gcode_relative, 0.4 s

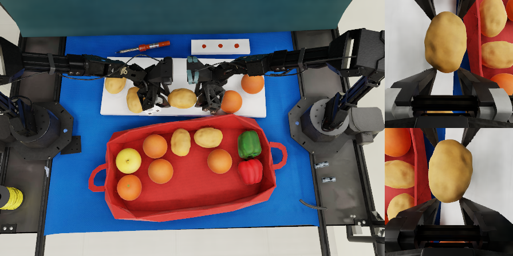R 75 -52 84, -12 55 -83, 99 2 -13, 34. L 74 39 89, -11 -56 -82, -99 0 13, 35. Camera -300 -30 977, 30 -1 -95, -2 -100 0

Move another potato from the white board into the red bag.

T1 G91 G1 X-0.8 Y0.0 Z14.7 A0.0 B0.0 C0.0 S33.7
T2 G91 G1 X-0.6 Y0.4 Z15.1 A0.0 B0.0 C0.0 S34.0
